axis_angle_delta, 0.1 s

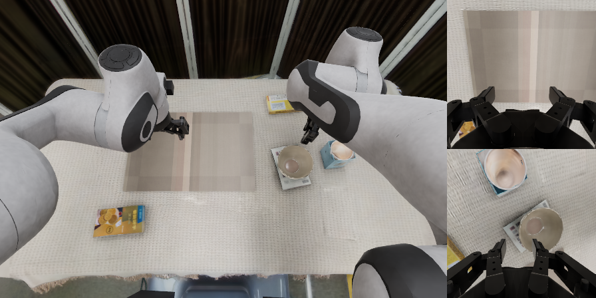R 586 -254 138, -22 7 -97, -93 29 23, 42. L 541 164 182, 0 0 -100, 4 -100 0, 85. Camera 260 -22 842, 35 2 -94, 5 -100 -1

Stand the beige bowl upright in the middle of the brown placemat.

right position: -0.1 0.1 0.0; rotation: 0.69 0.39 -0.61 0.3; gripper: 4.3
left position: -2.9 5.0 2.2; rotation: -0.64 0.76 -0.07 0.5
